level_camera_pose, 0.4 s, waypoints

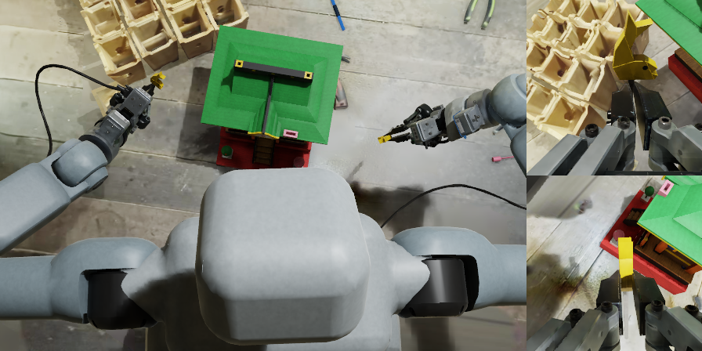R 283 1239 299, -66 75 -6, -38 -27 88, 10. L -249 1213 409, 31 60 73, 76 31 -58, 4. Camera 1544, 0 99 17, 100 0 0
R571810325434575494462473588010 L438803352531560573576531442004

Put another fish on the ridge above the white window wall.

R545784346415553502493485599000 L473778361522535591596510473000
